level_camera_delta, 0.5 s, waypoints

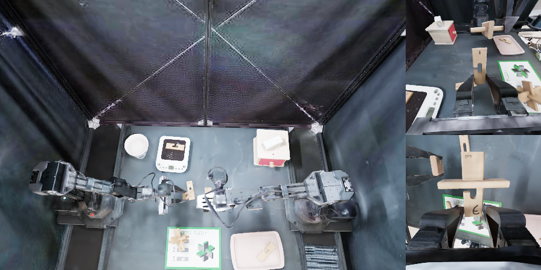R 32 1063 189, -27 96 5, 96 27 4, 27. L -73 1133 249, 91 42 3, 4 -1 -100, 28. Camera 1257, 0 90 43, 100 -1 0

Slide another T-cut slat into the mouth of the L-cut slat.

R501499500500500500473 L515508490502504465472
